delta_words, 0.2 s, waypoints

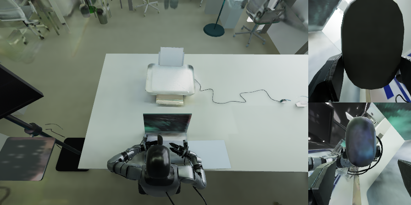R 109 1091 285, -90 -23 37, 5 80 60, 76. L 25 1080 299, 97 -16 19, 0 -77 -64, 64. Camera 1204, -1 86 51, 100 1 0

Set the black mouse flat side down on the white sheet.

R left 6 up 4 away 4 tipaway 2 open 1 L right 0 tipaway 0 close 41
